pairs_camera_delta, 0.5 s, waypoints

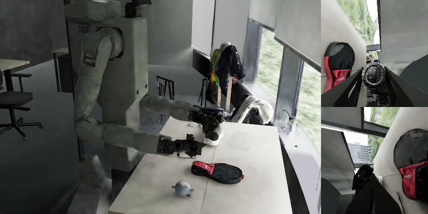R 223 191 1617, 91 1 42, -8 99 14, 0. L 304 126 1733, 43 37 -82, -11 -88 -45, 50. Base. Camera 910, 0 -94 -34

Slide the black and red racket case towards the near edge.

R: position x=+24 y=+33 z=+10 rotation rx=-28.2 ry=-9.3 rz=+5.7 | L: position x=-8 y=+0 z=+12 rotation rx=+19.3 ry=+15.2 rz=-12.1 grip=-14 | base forward=+0 left=+0 turn_left=+0.0
